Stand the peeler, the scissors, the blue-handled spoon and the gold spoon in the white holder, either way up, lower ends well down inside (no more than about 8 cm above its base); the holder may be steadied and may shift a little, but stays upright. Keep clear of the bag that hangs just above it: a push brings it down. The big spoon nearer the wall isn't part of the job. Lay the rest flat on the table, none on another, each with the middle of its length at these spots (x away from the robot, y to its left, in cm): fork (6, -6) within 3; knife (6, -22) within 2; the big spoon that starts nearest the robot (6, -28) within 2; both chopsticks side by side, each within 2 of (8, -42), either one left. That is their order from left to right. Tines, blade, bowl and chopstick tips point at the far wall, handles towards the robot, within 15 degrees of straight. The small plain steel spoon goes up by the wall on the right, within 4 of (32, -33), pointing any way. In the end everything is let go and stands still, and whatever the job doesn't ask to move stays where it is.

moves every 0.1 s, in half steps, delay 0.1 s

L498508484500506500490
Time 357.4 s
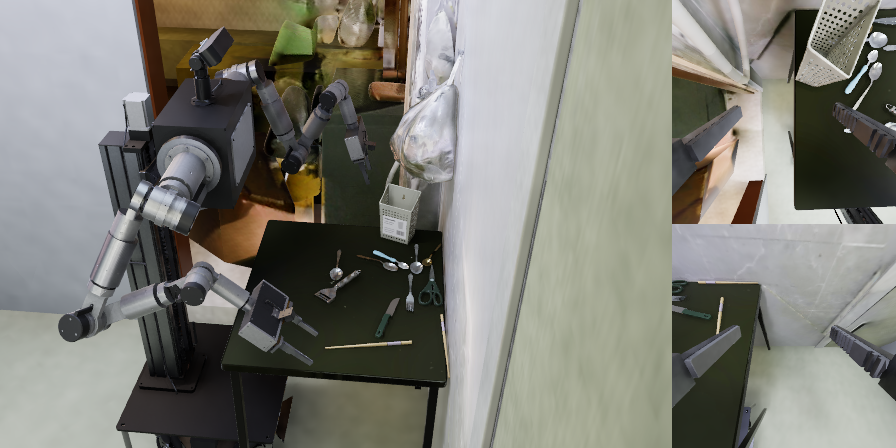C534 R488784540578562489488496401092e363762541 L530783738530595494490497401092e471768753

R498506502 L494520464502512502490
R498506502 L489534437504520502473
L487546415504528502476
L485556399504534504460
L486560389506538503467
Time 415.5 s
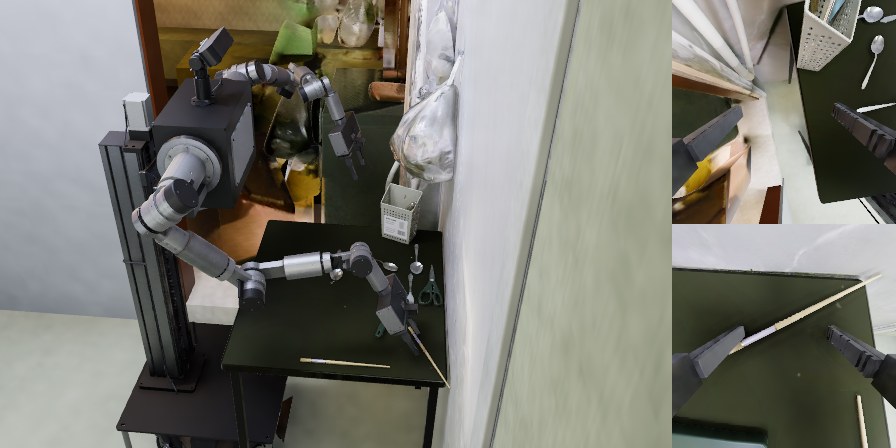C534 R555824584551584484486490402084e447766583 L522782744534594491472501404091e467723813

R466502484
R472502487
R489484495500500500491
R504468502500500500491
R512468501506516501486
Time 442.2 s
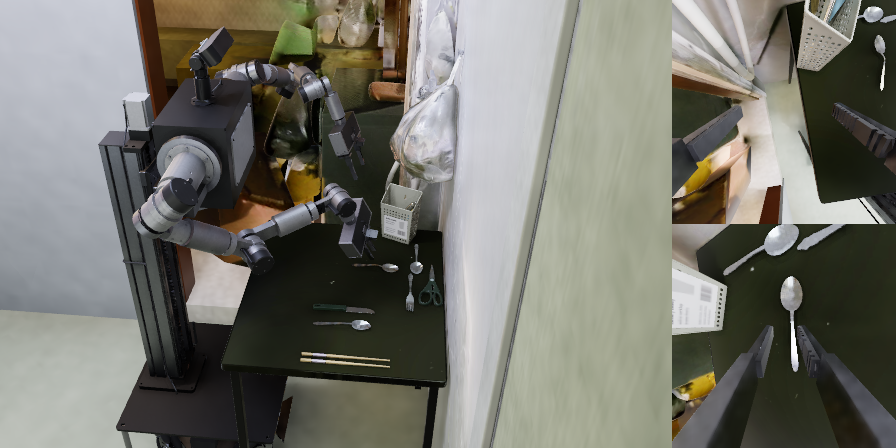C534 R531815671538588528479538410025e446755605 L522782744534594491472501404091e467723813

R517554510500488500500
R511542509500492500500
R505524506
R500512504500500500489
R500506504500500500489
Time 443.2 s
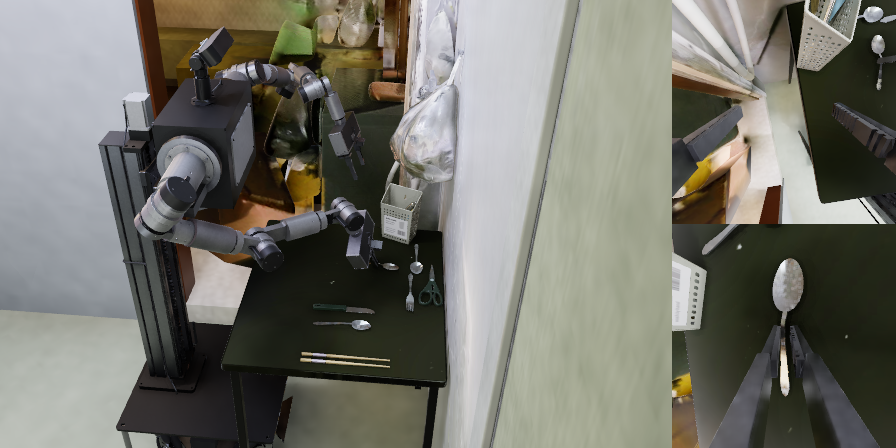C534 R533825673537588530484538409010e451753603 L522782744534594491472501404091e467723813

R500500500500500500491
R500500500500500500491
R502482496
R503462494
R507458489
R506462483
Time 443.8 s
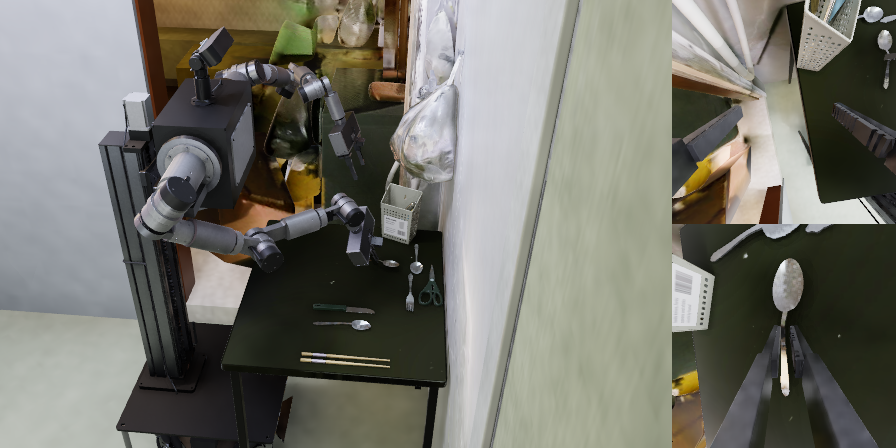C534 R534819672537588530485538409010e451753603 L522782744534594491472501404091e467723813

R505480489
R502496498
hold
hold
hold
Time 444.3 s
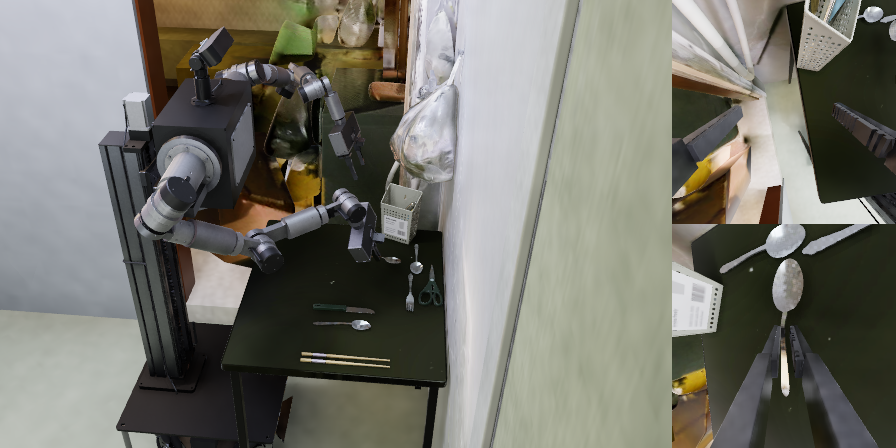C534 R535816670537588530484538409010e452754602 L522782744534594491472501404091e467723813

R506500481500508502491
R514500464500516502491
R527500435498526500491
R536500411498534502491
R542500393498542502491
R545498380498546500491
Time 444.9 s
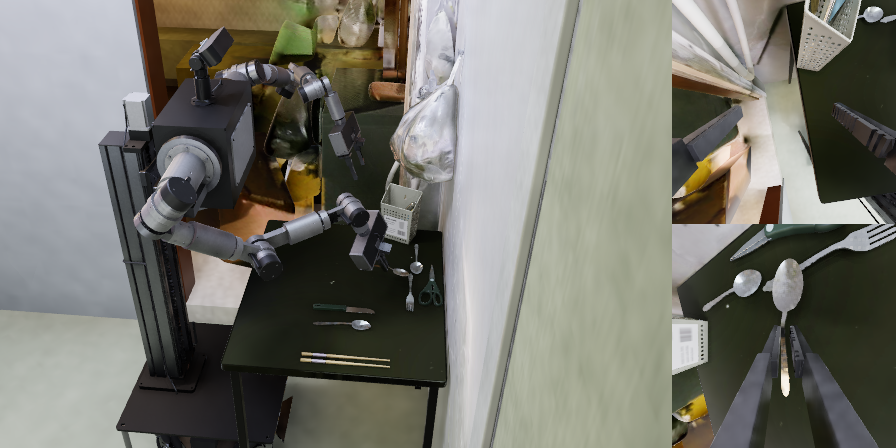C534 R543815651542589518459537417010e453756597 L522782744534594491472501404091e467723813

R545498376498548500491
R544498374500548500491
R544498374500548500491
R542498373498550500491
R540496373498548498491
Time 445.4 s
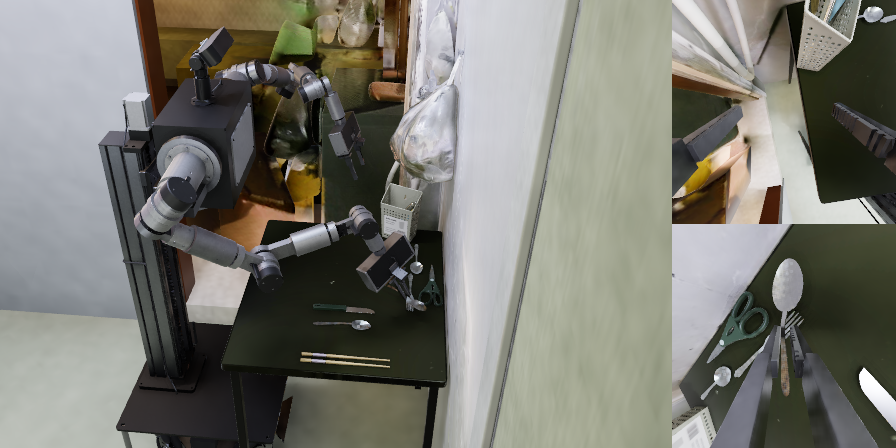C534 R555815617545589497425536445010e457757589 L522782744534594491472501404091e467723813

R540496373500548496491
R536504387500542498491
R534510404500534498491
R525526439500522498491
R519542468500510500491
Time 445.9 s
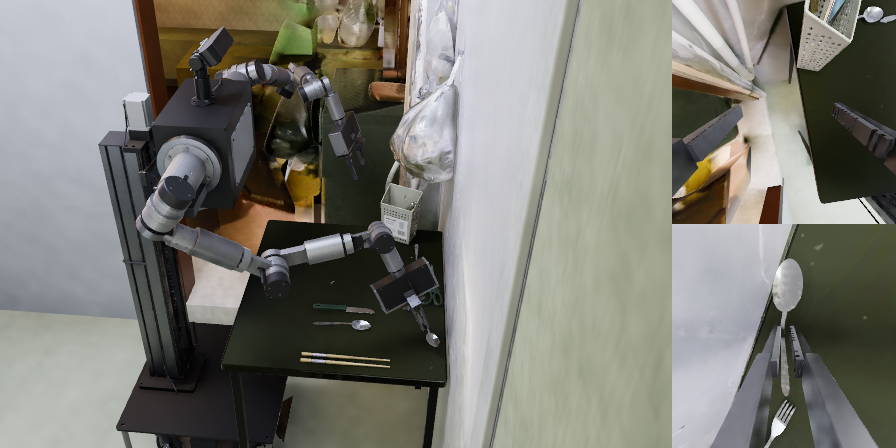C534 R564818590543588481411538474010e463754582 L522782744534594491472501404091e467723813

R509538487
R502526496
R500512500500500500515
R500502500500500500515
R502500500500500500509
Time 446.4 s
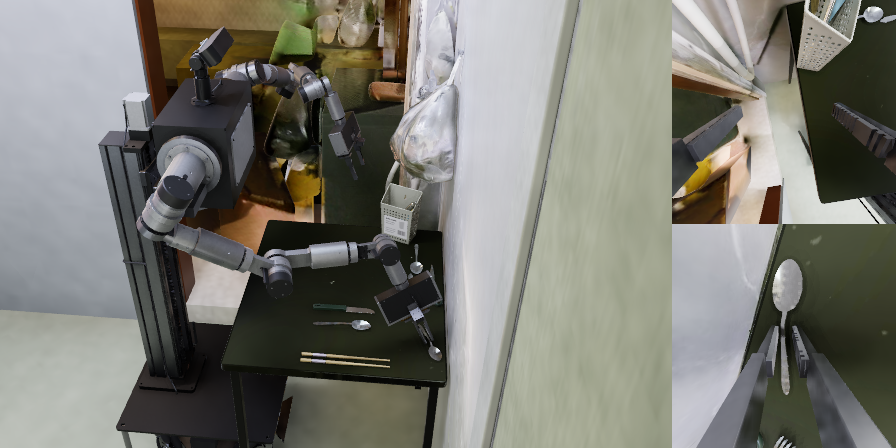C534 R564824588542589481410537475023e465753581 L522782744534594491472501404091e467723813

hold
hold
hold
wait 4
R492484499
R488468497
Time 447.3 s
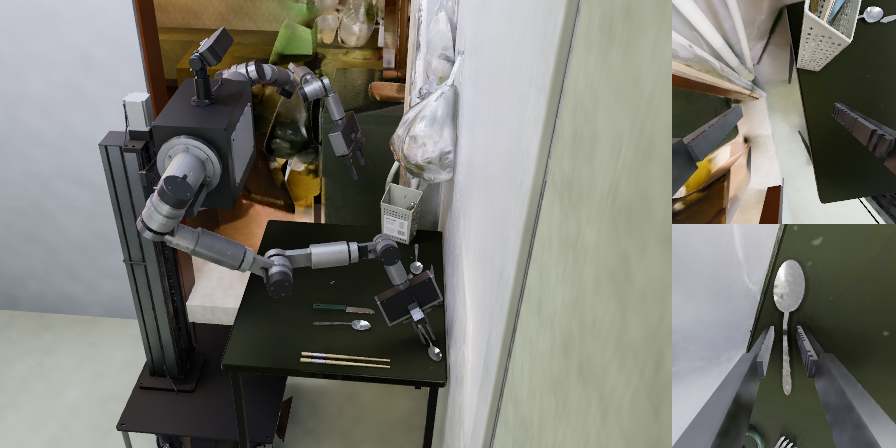C534 R564822588543588481411538476023e464754581 L522782744534594491472501404091e467723813

R484466516506502499500
R480468534510504499500
R479480567518504500500
R480490595528506501500
R480492611532506502500
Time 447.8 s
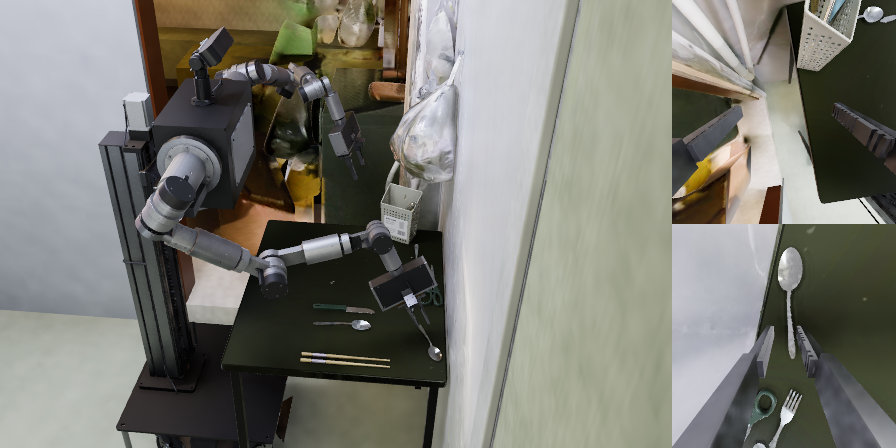C534 R560816600542590491410541485023e461755585 L522782744534594491472501404091e467723813

R479490621534506502500
R480488625536508502500
R479488623534508502500
R482486609530506503500
R483488597527504503500
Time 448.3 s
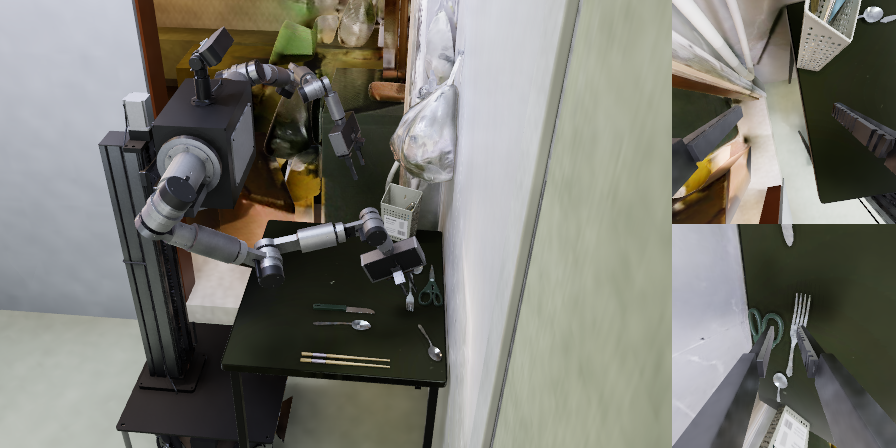C534 R554813632541590518409540505023e458753594 L522782744534594491472501404091e467723813

R488490570520502502500
R491492547514502502500
R496496523506502501500
R499500506
hold
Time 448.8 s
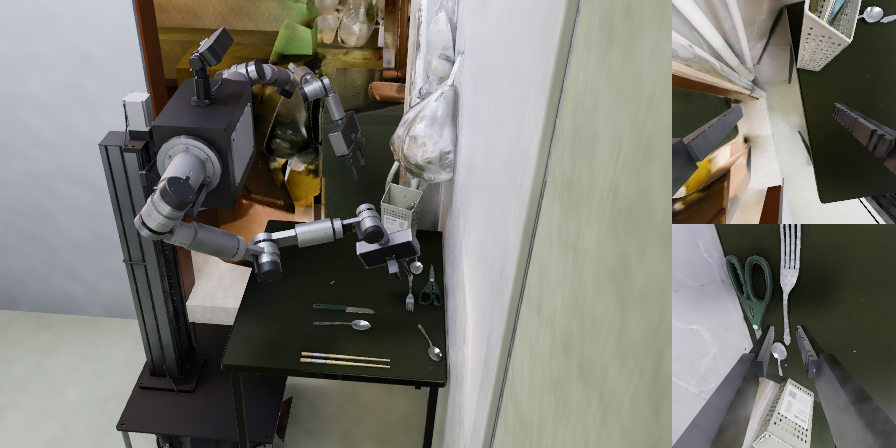C534 R552811643539588527408538510023e457752597 L522782744534594491472501404091e467723813

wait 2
R507516505
R513534511
R519548512500498500500
R526556513
R521542506
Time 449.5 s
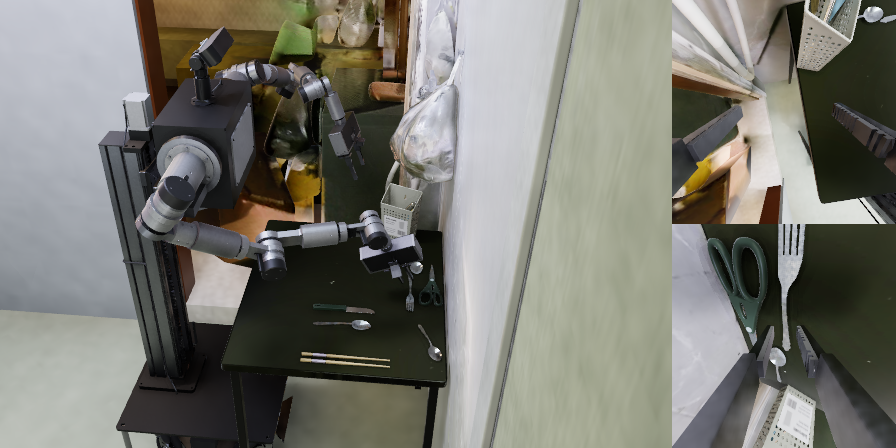C534 R556821646539588528408538509023e460749596 L522782744534594491472501404091e467723813

R514524500
R508512499500500500490
R502506498500500500490
R502502498500500500495
hold
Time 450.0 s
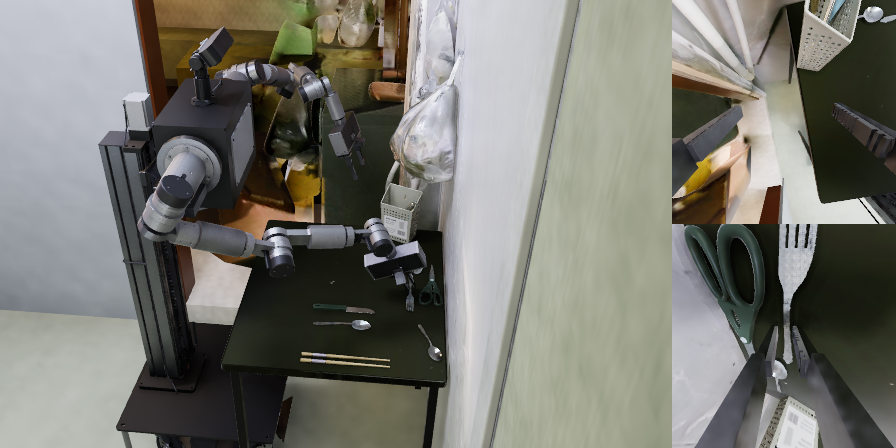C534 R558825646539588528408538509015e464746594 L522782744534594491472501404091e467723813

R500500500500500500485
R500500500500500500485
R500500500500500500492
R500500500500500500493
R500500500500500500493
